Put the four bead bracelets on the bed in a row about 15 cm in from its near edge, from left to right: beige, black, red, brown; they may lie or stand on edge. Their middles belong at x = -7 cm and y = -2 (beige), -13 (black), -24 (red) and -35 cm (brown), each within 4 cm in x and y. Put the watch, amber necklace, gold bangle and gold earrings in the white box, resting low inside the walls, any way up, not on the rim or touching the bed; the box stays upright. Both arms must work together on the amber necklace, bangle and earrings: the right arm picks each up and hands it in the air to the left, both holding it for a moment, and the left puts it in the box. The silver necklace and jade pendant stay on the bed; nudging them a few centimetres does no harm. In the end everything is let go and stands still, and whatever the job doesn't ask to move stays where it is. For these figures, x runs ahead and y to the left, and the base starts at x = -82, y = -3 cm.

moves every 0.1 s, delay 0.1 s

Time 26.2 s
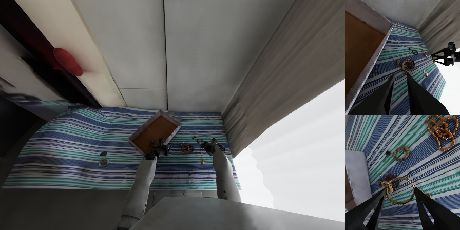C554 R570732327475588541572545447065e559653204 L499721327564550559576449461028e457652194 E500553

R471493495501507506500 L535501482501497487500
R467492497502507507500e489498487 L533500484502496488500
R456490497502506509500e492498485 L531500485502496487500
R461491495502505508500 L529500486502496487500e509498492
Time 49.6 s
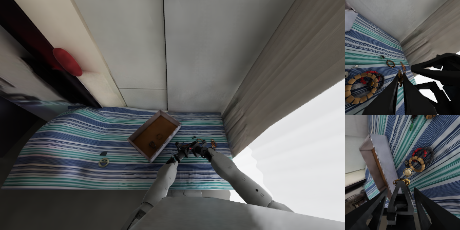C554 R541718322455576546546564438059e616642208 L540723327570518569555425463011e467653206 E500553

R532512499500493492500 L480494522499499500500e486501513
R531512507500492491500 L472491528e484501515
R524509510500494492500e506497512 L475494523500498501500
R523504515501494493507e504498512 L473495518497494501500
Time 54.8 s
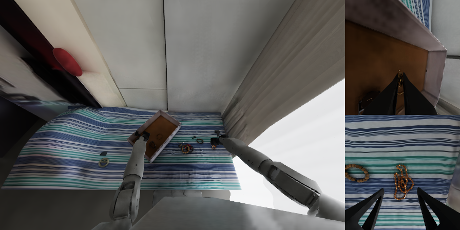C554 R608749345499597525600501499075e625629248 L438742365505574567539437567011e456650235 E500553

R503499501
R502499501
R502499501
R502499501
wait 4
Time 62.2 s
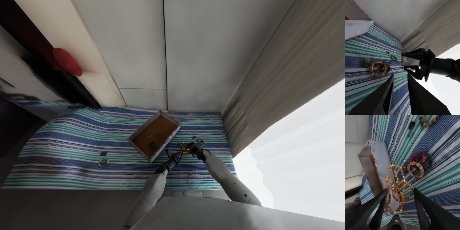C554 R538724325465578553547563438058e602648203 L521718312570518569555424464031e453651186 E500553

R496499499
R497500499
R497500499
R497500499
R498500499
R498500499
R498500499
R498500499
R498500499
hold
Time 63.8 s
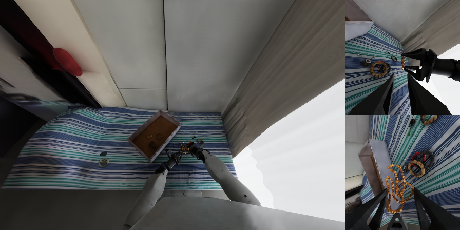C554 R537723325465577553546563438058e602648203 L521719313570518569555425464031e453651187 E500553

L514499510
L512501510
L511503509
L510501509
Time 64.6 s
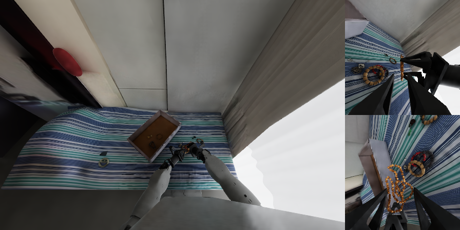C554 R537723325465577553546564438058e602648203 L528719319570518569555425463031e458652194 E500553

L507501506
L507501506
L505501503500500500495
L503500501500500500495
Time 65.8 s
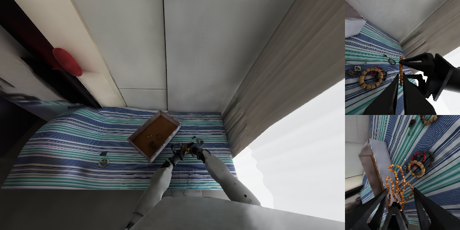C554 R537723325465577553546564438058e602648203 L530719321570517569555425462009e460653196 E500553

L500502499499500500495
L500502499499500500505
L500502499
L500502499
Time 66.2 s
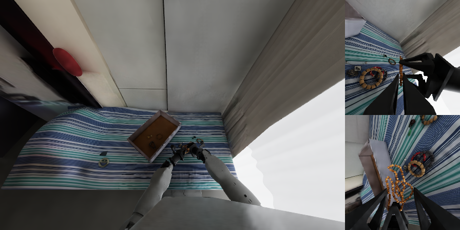C554 R537723325465577553546563438058e602648203 L530719321570517569555425462009e460653196 E500553

L500502499
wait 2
R500500500500500500516
R500500500500500500516
R500500500500500500511
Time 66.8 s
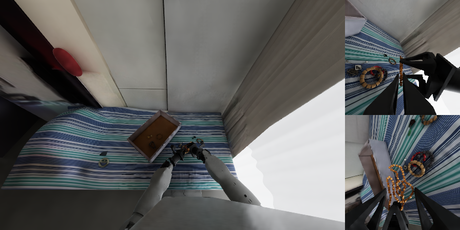C554 R537723325465577553546564438067e602648203 L530720321570518569555425464009e460653196 E500553

L501498501
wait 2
R503498499
R505495497
R509492494
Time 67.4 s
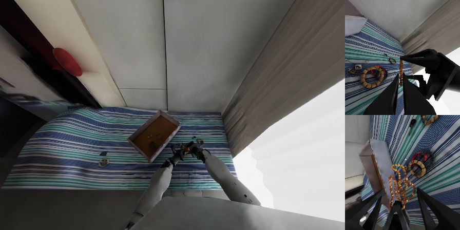C554 R537722325464577553546564438073e602648202 L530720321570518569555425464009e460653196 E500553

R512490492
R518495487 L495498507
R520500483 L490496514
R513508487497500496495 L481494523
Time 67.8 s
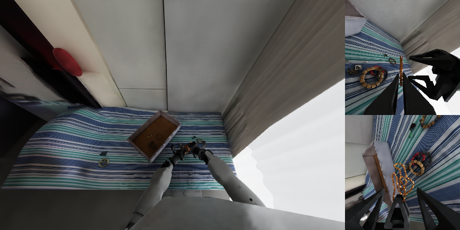C554 R540718322464576554545565439073e605647199 L530720321570518569555425464009e460653197 E500553

R505512495496500493495 L474493529500498500500
R500508502497499494500 L478495523
R496505509497499494494 L475498520497494500500
R498509510496500492495 L473500519494489499500
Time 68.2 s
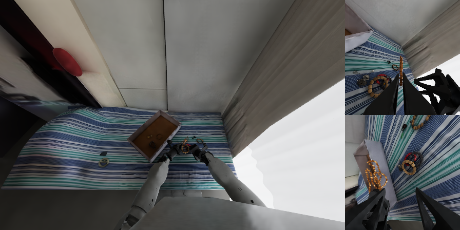C554 R542722319469581549550558436067e606647199 L522716332568517571555424465009e458653202 E500553

R499509509497500493500 L476501515494489498500
R495508510497500494493 L479498514494490497500
R496511509496499493495 L478498516494489497500
R496510510496500494500 L478497516495489498500
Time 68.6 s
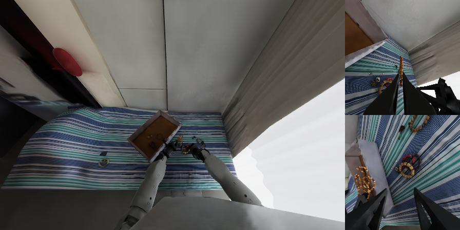C554 R541726321477586545556550434057e602648205 L511717339557523579558421481009e459653202 E500553

R495508512497500494493 L475498517495489498500
R496511512496499492495 L473499518494488497500
R496510509497499493495 L479499515494490497500
R495508511497500494493 L479498515495491498500
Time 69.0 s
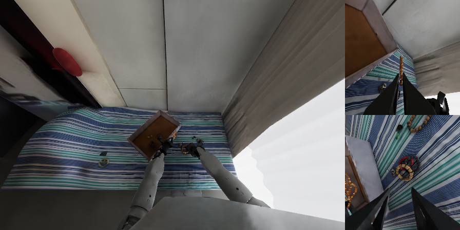C554 R539730324484590540561541432049e598650211 L500717346544528585558418497009e463653202 E500553

R496509510497500494495 L476497519495490498500
R497511510496500493500 L472497522495489498500
R495509510497500493493 L471497523495489498500
R495509511496499493495 L472498523495489497500e499501515
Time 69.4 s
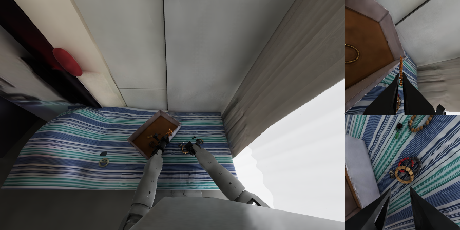C554 R538734327492593535564532430042e592650218 L489717352532534589555417512009e465653205 E500553

R495509510496499493495 L472499523495489497500e497500517
R496509511497500493500 L471504522495489499500
R496509511497500493500 L468508522495489499500
R495510509496499493500 L468509521495489498500
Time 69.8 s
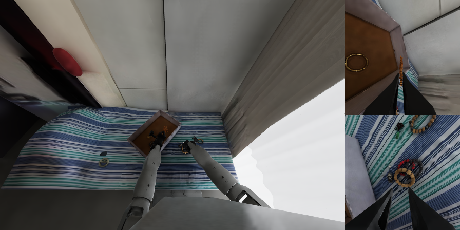C554 R536738330500595531567523430035e587651225 L478718361519540590549417526009e466653212 E500553

R495509510496499493500 L474511521494489498500
R495509511496500493500 L477513521494488497500e499498527
R496507511497500494500 L480512520495489497500e497494528
R496506509497500495500 L477514519495490499500
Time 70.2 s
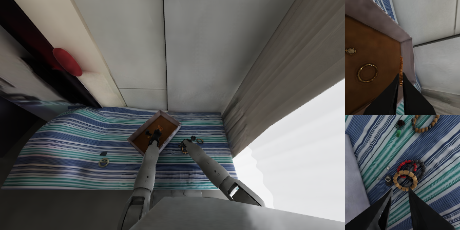C554 R534743333508596526570513429035e580650232 L467723368506547588540418541009e467652221 E500553

R497505507497500495500 L470515519494489499500
R498504506497500495500 L472514519495489498500
R498500505498500496500 L485506514497494499500
R497499504499500497500 L490504512498495499500e494494518
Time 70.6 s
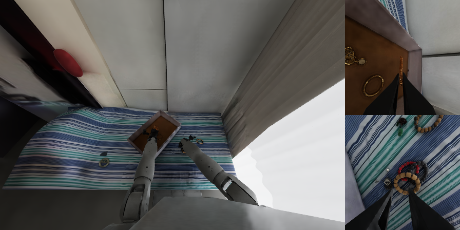C554 R528748336514596522570506429035e568650238 L452733375494553584533421552009e462651234 E500553

R499500503499500497500e464502490 L491505510498495499500e493495516
R501501503498500497500e464504488 L487508508497495500500
R494504496e470503490 L482505507498495500500
R485508488497498500500 L484503507499496500500
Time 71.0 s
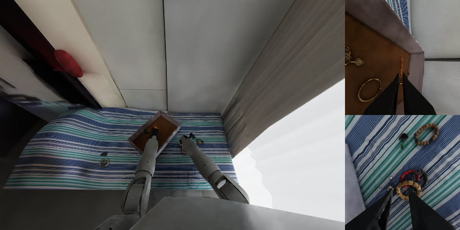C554 R531747341518596523569504428035e560650238 L451737379490556582528422556009e462650241 E500553

R493506492 L490502506
R502502499 L493503504499498500500
R506502502499501498500 L492503504499498500500e493500506
R504502502 L491503504498497500500e493500507
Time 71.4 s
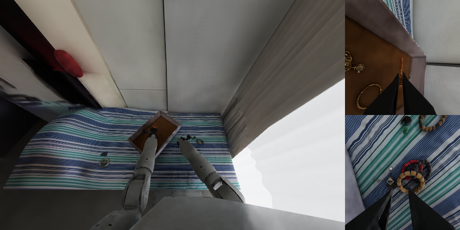C554 R526750337517596520570502429035e556650237 L448738380488557581526423558009e461648245 E500553

R503501503e492501502 L489502505
R502499503499499499500e493501500 L490501504499498500500
R498500500 L493500502
R497501498 L496499501
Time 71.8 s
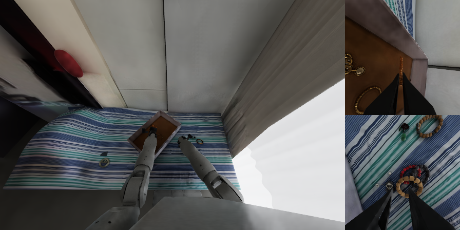C554 R528750339519596520570501429035e554650238 L446739382486559580524424560009e460647247 E500553

L497500500
L497500500
L497500500
L497499500
L497499500
L497499500
L497500500
L497500499
L497499500
L498499500
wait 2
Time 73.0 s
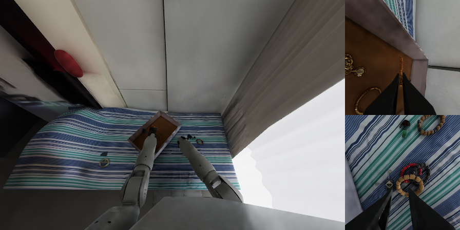C554 R527750338519596519571500429035e554650238 L445740382486559580524424561009e460647248 E500553

hold
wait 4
R499500499500498500500 L500501500
R498500499500495500500 L500502500
R497500498501490500500 L500503500
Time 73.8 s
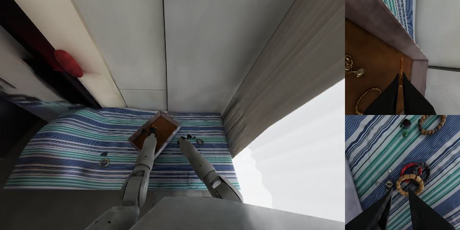C554 R527750338518596519572500431035e554650238 L445740382486559580524424561009e459647248 E500553

R498499498501487500500 L500504500
R501500496500484499500 L500504501
R501502495500483499500 L500504501
R499501496501482499500 L500505501
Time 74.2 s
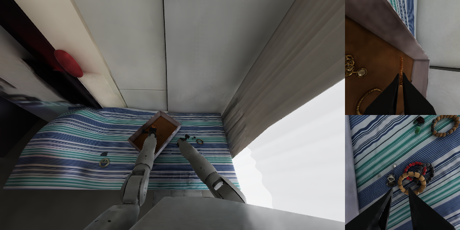C554 R524751337514596523584500446035e558651236 L445741382486559579524424561009e459647249 E500553

R499500496501482500500e511502493 L501506501
R500501497500482500500e510501493 L501506501
R499502495500483500500 L501505501
R498503496500484500500 L501505501
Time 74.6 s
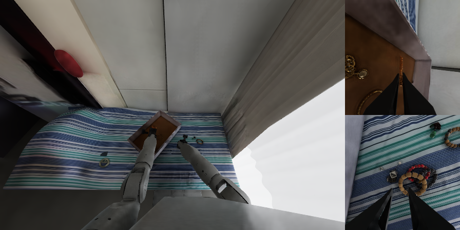C554 R522751335508596526595500470035e563651234 L445744382486559579524424561009e459646252 E500553

R501501500501486499500 L501505501
R503505501501492499500 L502505501
R502508503501497500500 L502504501
R501514502 L502503501
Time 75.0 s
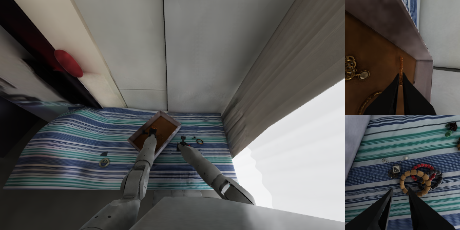C554 R521754333503596527599500486035e567651235 L444746382485559579524424561009e459645254 E500553

R500518501e487498506 L502502501e496497505
R499516502e485498506 L501502501e495498504
R494513502
R493507502 L496502501
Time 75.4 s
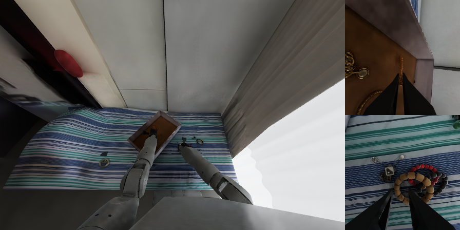C554 R523761332504596526599499486035e564651237 L446747382486559579523424561009e459644256 E500553

R497503503 L499503501
R499502504 L501504501
R499502503 L502504501
R497500503501500500495 L502503500500500500522
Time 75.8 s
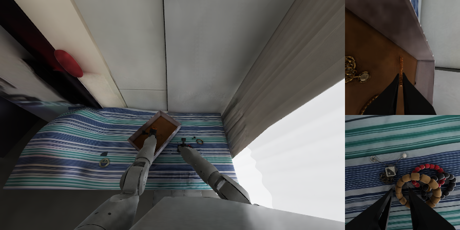C554 R523763333504596526599500486035e562650238 L444748382485558580524424560009e458643258 E500553

R497499502501500500495 L502502500500500500522
R498499502501500500490 L502501500500500500515
R499499502500500500490
R499499501500500500490
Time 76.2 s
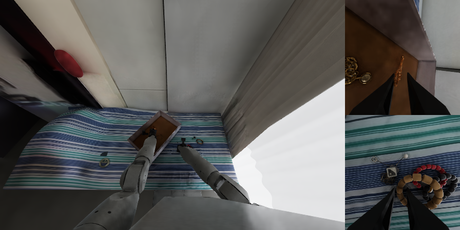C554 R522764333504596527599500487024e561650239 L444750382485559580524424560029e458642260 E500553

R500499501501500500490
R500499501501500500491
R500499501500500500493
R499499502500500500494
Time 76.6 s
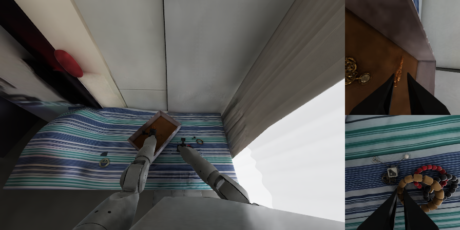C554 R522764333503596527599500487013e561650239 L444749382485558580524424560029e458642260 E500553

R499498502501500500495
R500499502501500500505
R500497501 L501504495
R500494501 L501509490
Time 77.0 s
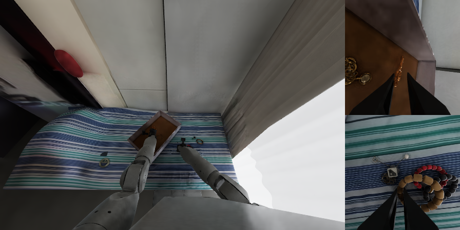C554 R522764333504596527599500487013e561650239 L444749382485558580524424560029e458642259 E500553

R499490501 L503507482
R500488500 L506501477
R503488499 L506486477
R503487499 L504478476
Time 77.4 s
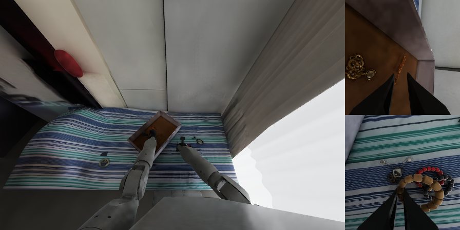C554 R520759334503596528599501487013e562650238 L444748378484558580523423560029e458646252 E500553

R502490499 L503479484
R501491500 L501474489
R501491500 L498471491
R502491500 L499467494
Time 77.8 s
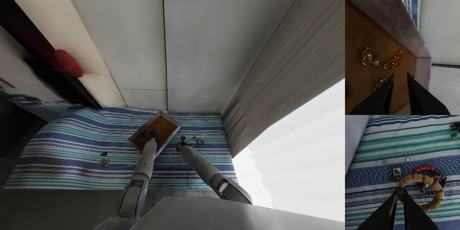C554 R520756334503596528599500487013e564651235 L447739372485559579523424561029e457651236 E500553

R502494500 L500483493
R502496499 L501489493
R502496499 L501489493e492502487
R501495500e497501495 L500486495e491501488
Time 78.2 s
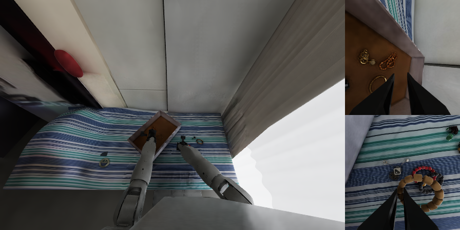C554 R521753334503596528599501487013e565651234 L447731371485558580523424560029e456653229 E500553

R502496500e496501495 L498488497
R500497499 L497491496
R495497498 L499495496
R495496499 L500495496
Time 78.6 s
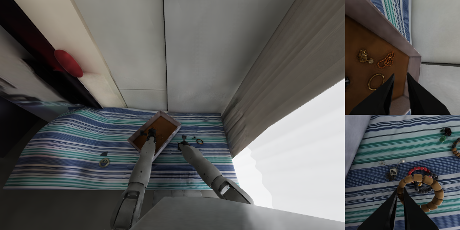C554 R523753334504596528599500487013e565652233 L447726370485558580524423560029e454653226 E500553

R497496500 L499495496
R498496500 L499493497
R498497500 L499494497
R499498500 L499497497
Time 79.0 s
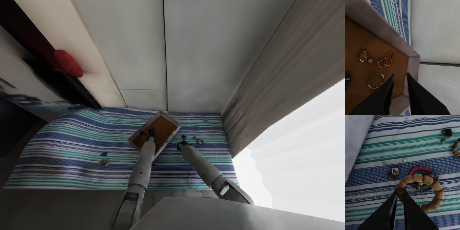C554 R522752334504596528599500487013e565652232 L447724369485558580523423560029e454653224 E500553

R499498500 L500500498
R499498500 L499501498
L499501498
L500501498
L499501498
L499501498
hold
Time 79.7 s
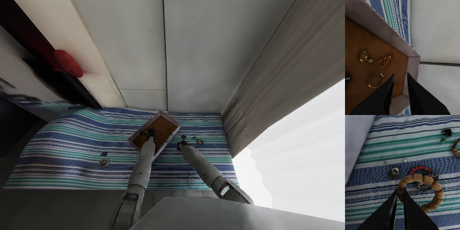C554 R522751334504596528599500487013e565652232 L447724369485558580523423560029e453653224 E500553

hold
hold
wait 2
R497500493499500501500
R494500485499500503500
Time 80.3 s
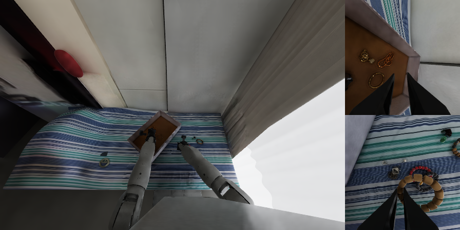C554 R522751334503596528599500487013e565652231 L447724369485558580524424560029e453653223 E500553

R489501473498500505500
R487503464497500505500
R493505470498500503500
R495504471498500504500
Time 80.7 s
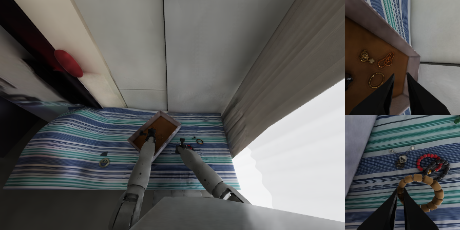C554 R516751324497597525599507487013e566653225 L447724369485558580524424560029e453653223 E500553

R492503469498500505500
R490501468498500505500e501502471
R488502464498500506500e499501469
R486504460497500506500
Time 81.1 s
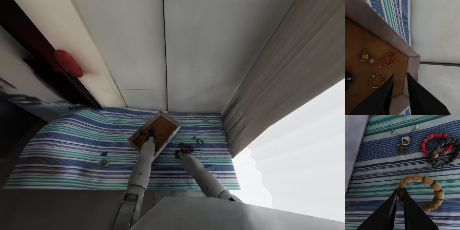C554 R513751314492597523598512486013e567654215 L447724369485558580524424560029e453653223 E500553

R483503460497499506500
R485502463497499507500
R486502464498500507500
R489503468498500506500
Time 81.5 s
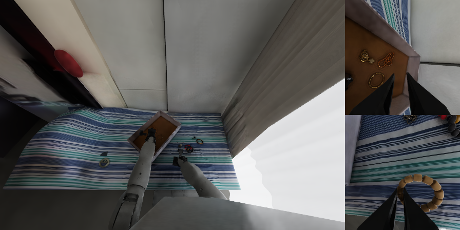C554 R506752299482596520597521486013e567654205 L447724369485558580524424560029e453653223 E500553

R493511471498500504500
R493517475499500503500
R496520486
R501521495
